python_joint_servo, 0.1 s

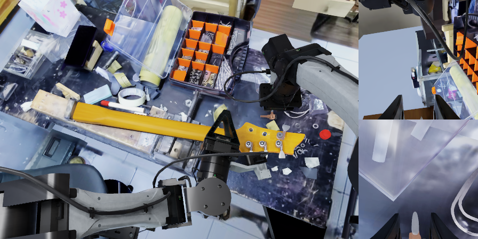R joints 28 134 106 -61 0 20, 397 -101 17, 1 0 -100, 13 -99 0, 28. L joints -71 91 35 53 -68 94, 263 33 213, 100 -5 -3, -2 14 -99, 29. Camera 70 40 721, 32 16 -93, 20 -97 -10
right.servo_j([0.491, 2.342, 1.847, -1.070, 0.006, 0.357])
right.gripper.move(0.028)
left.servo_j([-1.232, 1.596, 0.603, 0.921, -1.184, 1.644])
left.gripper.move(0.029)

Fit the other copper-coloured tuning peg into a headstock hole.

right.gripper.move(0.024)
left.gripper.move(0.030)
